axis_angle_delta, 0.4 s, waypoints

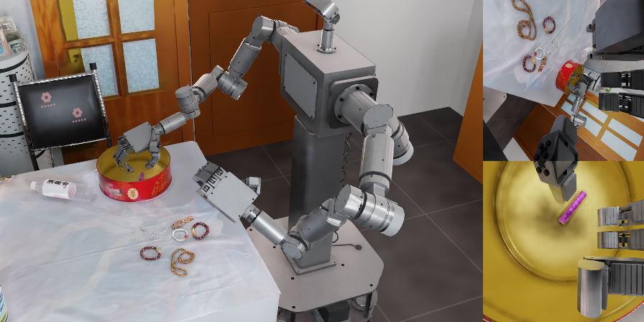R 602 -264 58, 0 0 -100, -95 30 0, 41, tips -60 -66 137, -68 -114 135, -45 -133 134, -5 -90 64. L 438 249 299, -23 -80 -55, 88 -42 24, 48, tips -57 82 129, -64 134 124, -43 163 129, -11 105 32. Base. Camera 819 1499 1271, -28 -78 -56, -94 33 0

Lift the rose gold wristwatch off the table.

right position: -0.6 1.3 8.0; rotation: -0.11 -0.89 0.44 0.3; gripper: 5.0; thumb: 0.0 -0.1 -0.1; index: 0.0 0.0 0.0; middle: 0.0 0.1 0.0; ring: 0.0 0.0 0.0
left position: 0.0 0.0 0.0; gripper: 5.1; thumb: 0.0 0.1 -0.1; index: 0.0 0.0 0.0; middle: 0.0 0.0 0.0; ring: 0.0 0.0 0.0
base: 0.0 0.0 0.0
